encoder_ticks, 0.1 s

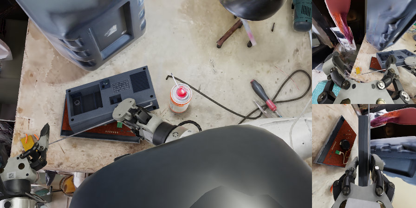R joints -44 -48 -9 -114 -119 11 42, 335 26 148, 70 60 -39, 47 4 88, 36. L joints 127 -79 -92 -136 79 -3 -16, 355 235 264, 95 -15 -27, -15 -99 2, 120. Camera 173 -3 1079, 17 -6 -98, -33 -94 0
1545,1498,1951,749,697,2170,2530,36,3492,1145,1002,497,2945,2016,1866,120

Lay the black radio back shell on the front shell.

1529,1488,1941,784,669,2213,2506,0,3492,1145,1002,497,2945,2016,1866,120
